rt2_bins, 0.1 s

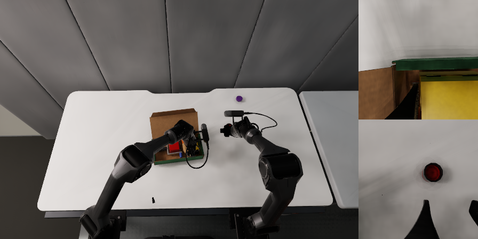R 414 -269 88, 40 -10 -91, -4 -99 9, 57. L 354 -75 36, 5 -25 -97, -99 -14 -2, 74. Camera -46 5 1025, 49 -1 -87, 0 -100 1

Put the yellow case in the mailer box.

0 130 128 126 130 126 122 107 127 131 140 124 126 128 33
